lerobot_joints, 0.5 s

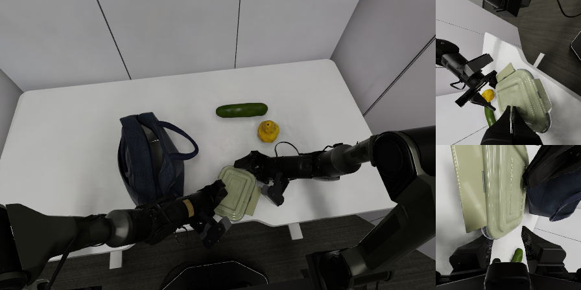R joints 4 107 -27 -75 -48 -72, 274 -134 50, 32 74 -59, 25 53 81, 51. L joints -59 105 -39 -4 -23 97, 202 -65 72, 38 -68 -63, -29 56 -78, 0. Camera 18 -28 688, 47 -6 -88, -13 -99 0
{"right_j1.pos": 4.0, "right_j2.pos": 107.3, "right_j3.pos": -27.4, "right_j4.pos": -74.8, "right_j5.pos": -48.5, "right_j6.pos": -71.9, "right_grip.pos": 51, "left_j1.pos": -59.2, "left_j2.pos": 105.0, "left_j3.pos": -38.6, "left_j4.pos": -4.2, "left_j5.pos": -23.4, "left_j6.pos": 96.6, "left_grip.pos": 0}

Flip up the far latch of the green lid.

{"right_j1.pos": 1.0, "right_j2.pos": 104.3, "right_j3.pos": -30.9, "right_j4.pos": -83.3, "right_j5.pos": -50.1, "right_j6.pos": -63.6, "right_grip.pos": 50, "left_j1.pos": -59.0, "left_j2.pos": 106.3, "left_j3.pos": -37.6, "left_j4.pos": -4.3, "left_j5.pos": -19.9, "left_j6.pos": 96.7, "left_grip.pos": 0}
